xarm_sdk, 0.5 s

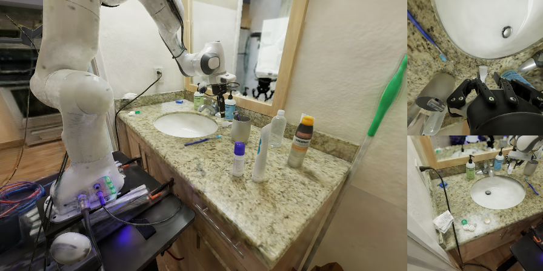R 617 -50 74, 14 -12 -98, 73 68 2, 44. Camera -101 -568 383, 66 60 -45, 68 -74 1
arm.set_servo_cartesian([616.6, -49.8, 74.3, 178.8, 10.4, 132.5])
arm.set_gripper_position(424)

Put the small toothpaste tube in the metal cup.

arm.set_servo_cartesian([619.6, -55.2, 75.2, 180.0, 11.7, 132.5])
arm.set_gripper_position(420)
